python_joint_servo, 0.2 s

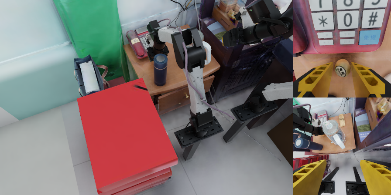R joints 21 55 71 -69 7 26, 225 -85 282, 61 11 -79, -6 -98 -18, 76. L joints 1 125 92 -41 1 0, 473 155 26, 26 -1 -96, 0 -100 1, 39. Camera -241 468 916, 48 -16 -86, -38 -92 -4
right.servo_j([0.370, 0.967, 1.243, -1.200, 0.128, 0.452])
right.gripper.move(0.076)
left.servo_j([0.012, 2.188, 1.598, -0.719, 0.014, 0.004])
left.gripper.move(0.039)

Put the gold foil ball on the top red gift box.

right.servo_j([0.406, 1.050, 1.326, -1.165, 0.132, 0.482])
left.servo_j([0.011, 2.195, 1.586, -0.726, 0.016, 0.003])
left.gripper.move(0.034)
